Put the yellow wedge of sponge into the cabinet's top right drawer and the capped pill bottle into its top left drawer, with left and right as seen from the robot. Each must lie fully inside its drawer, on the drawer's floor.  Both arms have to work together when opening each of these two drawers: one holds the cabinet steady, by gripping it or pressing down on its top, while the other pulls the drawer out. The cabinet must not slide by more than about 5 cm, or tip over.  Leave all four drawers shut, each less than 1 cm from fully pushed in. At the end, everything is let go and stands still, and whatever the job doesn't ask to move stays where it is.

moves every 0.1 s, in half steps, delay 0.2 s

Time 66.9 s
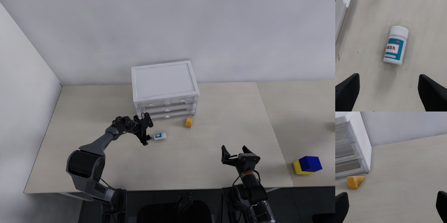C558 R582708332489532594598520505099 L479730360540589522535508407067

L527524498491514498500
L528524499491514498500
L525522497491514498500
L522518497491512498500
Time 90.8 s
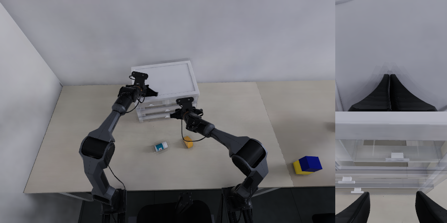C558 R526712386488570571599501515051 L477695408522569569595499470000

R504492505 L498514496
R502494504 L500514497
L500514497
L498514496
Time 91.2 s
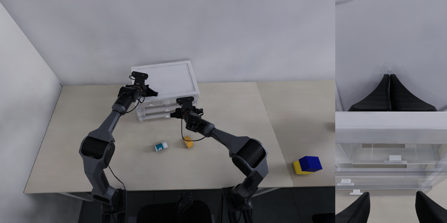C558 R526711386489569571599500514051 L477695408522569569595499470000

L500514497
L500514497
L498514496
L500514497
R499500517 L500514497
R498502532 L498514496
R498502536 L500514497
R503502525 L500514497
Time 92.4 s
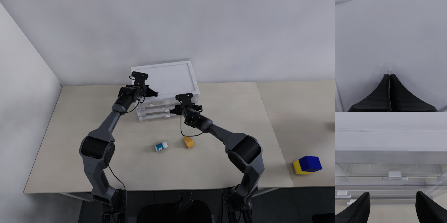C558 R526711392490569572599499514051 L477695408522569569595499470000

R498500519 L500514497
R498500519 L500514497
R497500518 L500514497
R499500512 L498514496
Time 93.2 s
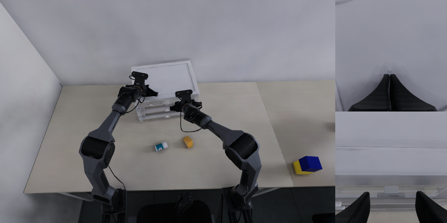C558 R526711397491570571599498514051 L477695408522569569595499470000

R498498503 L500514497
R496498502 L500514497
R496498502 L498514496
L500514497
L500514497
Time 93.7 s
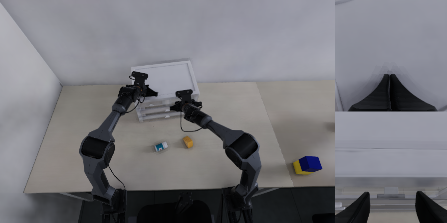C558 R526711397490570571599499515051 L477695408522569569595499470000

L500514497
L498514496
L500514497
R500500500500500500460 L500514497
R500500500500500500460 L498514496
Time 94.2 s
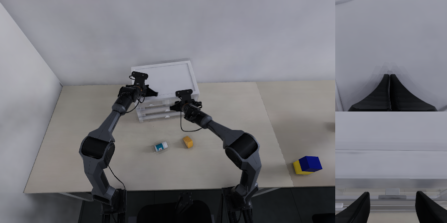C558 R526711397489569571599500515051 L477695408522569569595499470000

R500500500500500500463 L500514497
R500500500500500500472 L500514497
R500500500500500500472 L498514496
R500500500500500500472 L498514496
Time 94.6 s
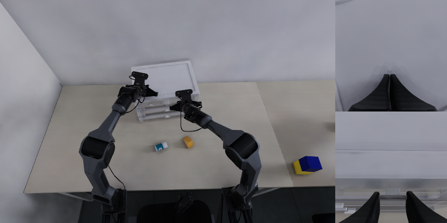C558 R526711397489569571599500515028 L477695408522569569595499470000

R505502481 L500514497
R506502462 L500514497
R510504437 L500514497
R512504421 L500514497
R514504415 L498514496
R514504420 L500514497
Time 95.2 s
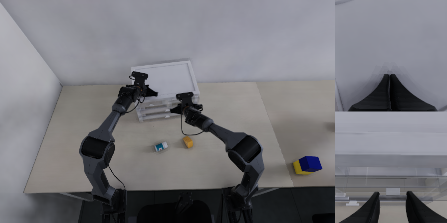C558 R526711391489569571599500515028 L477695408522569569595499470000

R512504431 L500514497
R511502456 L500514497
R511502463 L498514496
R511502463 L500514497
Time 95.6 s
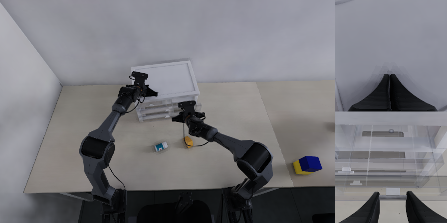C558 R528711380489569571599500515028 L477695408522569569595499470000

R511502463 L500514497
R510502467 L498514496
R509502472 L500514497
R511502473 L500514497
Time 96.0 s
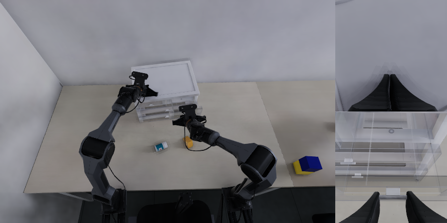C558 R529711376488569571599501515028 L477695408522569569595499470000

R511502473 L498514496
R509502474 L500514497
R509502479 L498514496
R508502483 L498514496
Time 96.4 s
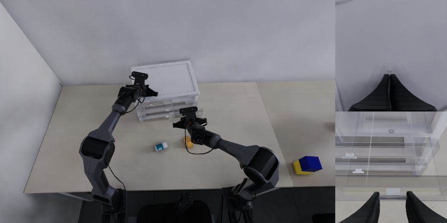C558 R529711372488569571599501515028 L477695408522569569595499470000

R507502488 L500514497
R506502489 L500514497
R504500491 L500514497
R504500491 L498514496
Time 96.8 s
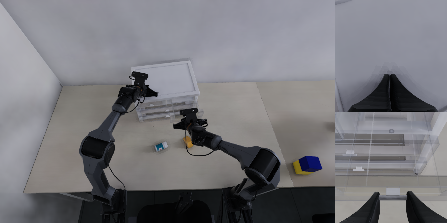C558 R529711371488569571599501515028 L477695408522569569595499470000

R505500494 L500514497
R505500496 L500514497
R504500498 L500514497
R503500500 L500514497
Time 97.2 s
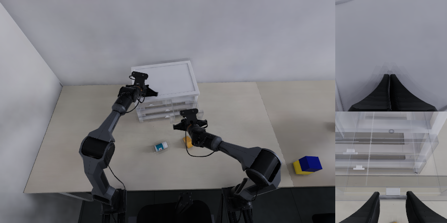C558 R529711370488569571599501515028 L477695408522569569595499470000

R504500501 L500514497
L500514497
L500514497
L498514496
L500514497
R503500500501500498538 L500514497
R503500500501500498538 L498514496
R502500501500500500532 L500514497
R494500501499500502512 L500514497
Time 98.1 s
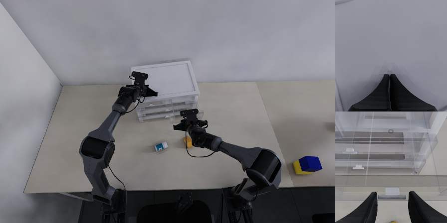C558 R530711370489569572599500515044 L477695408522569569595499470000

R494500501 L498514496
R494500501 L500514497
R494500501 L500514497
R499496472 L498514496
R504492442 L500514497
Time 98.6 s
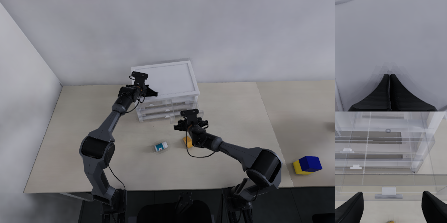C558 R531711370490569572599499515065 L477695408522569569595499470000

R507494445 L500514497
R514526453489494494500 L498514496
R516554457481488488500 L498514496
R518576453472480484500 L500514497
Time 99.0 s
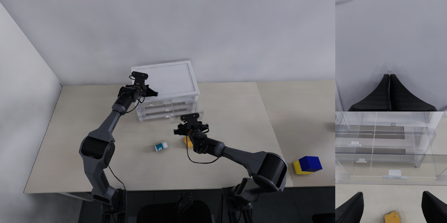C558 R530710363488569571599500517065 L477695408522569569595499470000

R515584454469476484500 L498514496
R507560470479480489500 L498514496
R506560472479482489500 L500514497
R507560475479482489500 L500514497
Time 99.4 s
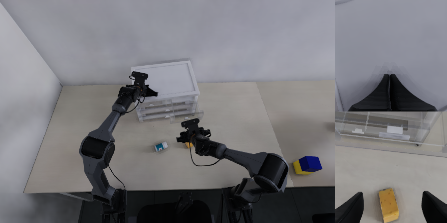C558 R533720356489579561597495525065 L477695408522569569595499470000

R508562473479482489500 L498514496
R507546480485488493500 L500514497
R505538484486490495500 L500514497
R505536486489492494500 L500514497
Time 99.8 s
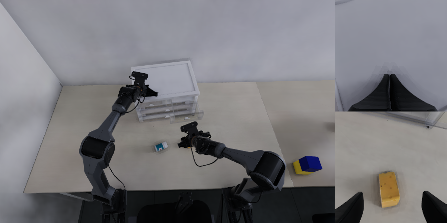C558 R534728352489585551594492534065 L477695408522569569595499470000

R504536485489490494500 L500514497
R504534488491492496500 L500514497
R504528488490492497500 L498514496
R503528490490494497500 L500514497
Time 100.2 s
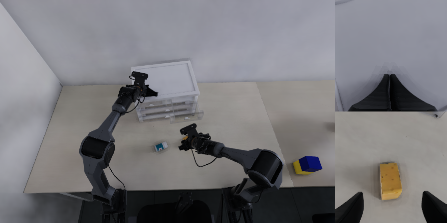C558 R535732350489588546592491538065 L477695408522569569595499470000

R503526490491494496500 L500514497
R504526491492494497500 L500514497
R503522492494496498500 L498514496
R504516495 L500514497
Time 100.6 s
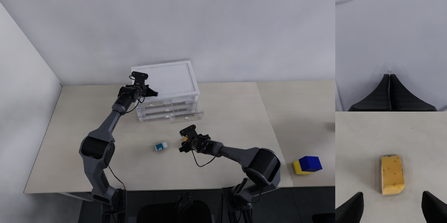C558 R535735348490591541591491542065 L477695408522569569595499470000

R502512497 L500514497
R501510498 L500514497
R501510498 L500514497
R501510498 L500514497
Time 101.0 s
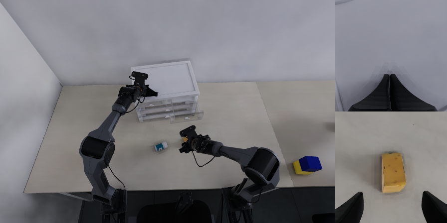C558 R535737348490591540590491543065 L477695408522569569595499470000

R501508498 L500514497
R501506498 L500514497
L498514496
L500514497
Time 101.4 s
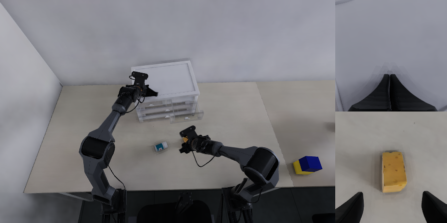C558 R536738347490592539590492543065 L477695408522569569595499470000

L500514497
L500514497
L500514497
L498514496
R499520512 L500514497
R496538522 L500514497
R495544526 L500514497
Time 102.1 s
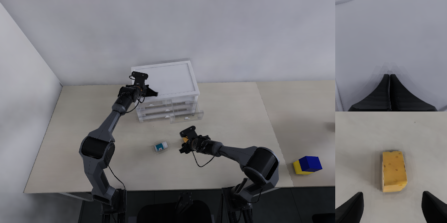C558 R536738347490592539590492543065 L477695408522569569595499470000

R497530520 L500514497
R495522519 L500514497
R495520519 L500514497
R495520519 L498514496
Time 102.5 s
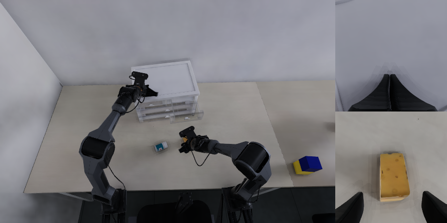C558 R535745350490592538590492543065 L477695408522569569595499470000

R494516518 L500514497
R492510517 L500514497
R492508517 L498514496
R491506518 L498514496
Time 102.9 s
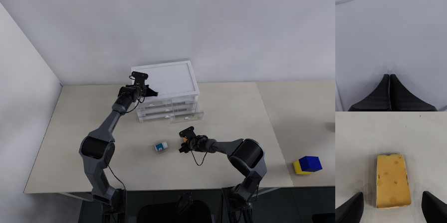C558 R536749352491592537590491543065 L477695408522569569595499470000

R491506518 L500514497
R489502517 L500514497
R492498514 L498514496
R491494511 L498514496
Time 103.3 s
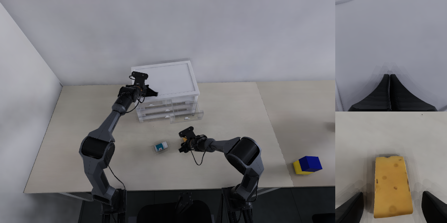C558 R536752353491592537590491543065 L477695408522569569595499470000

R491492511 L500514497
R493492510 L500514497
R493492510 L500514497
R494494508 L500514497
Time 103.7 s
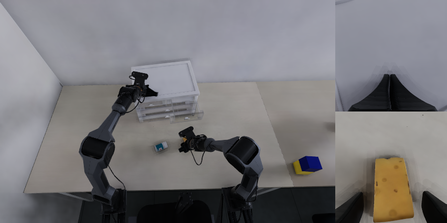C558 R535752353490592538590492543065 L477695408522569569595499470000

R496496505 L498514496
L500514497
L500514497
L500514497
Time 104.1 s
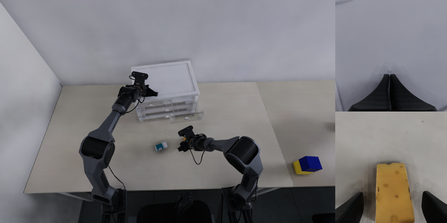C558 R535751355490592539590492543065 L477695408522569569595499470000

L500514497
L500514497
L500514497
R500500500500502500460 L498514496
R500500500500502500460 L500514497
R500500500500502500460 L500514497
R501500498501500498468 L500514497
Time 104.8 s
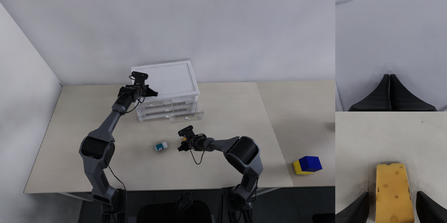C558 R534751355490592539590492543042 L477695408522569569595499470000

R501500498501500498476 L500514497
R501500498500500500476 L500514497
R501502498498500499476 L500514497
R505470484 L500514497
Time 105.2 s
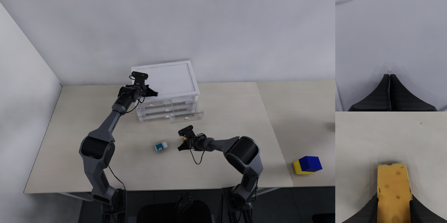C558 R534751355490591539590492542025 L477695408522569569595499470000

R509438469 L500514497
R508402466502504501490 L500514497
R509388469503506502490 L500514497
R507376478505510504490 L498514496
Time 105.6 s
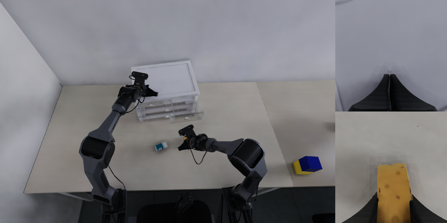C558 R535745353489591540591492542025 L477695408522569569595499470000

R500366487506512505490 L500514497
R496358495507514508490 L500514497
R495358496507516508490 L500514497
R495360506507516508490 L500514497
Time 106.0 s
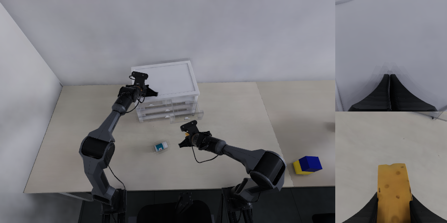C558 R535725351490589544593493536024 L477695408522569569595499470000

R493362515507516508490 L500514497
R491374541505516506490 L500514497
R488386561504516508490 L500514497
R487426576501512506490 L500514497
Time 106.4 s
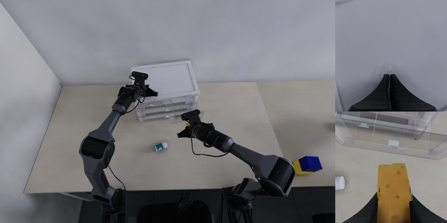C558 R533702354491587549596495527024 L477695408522569569595499470000

R490462583498510503490 L500514497
R490484578497508500490 L500514497
R493492558497506500490 L498514496
R494498548 L500514497
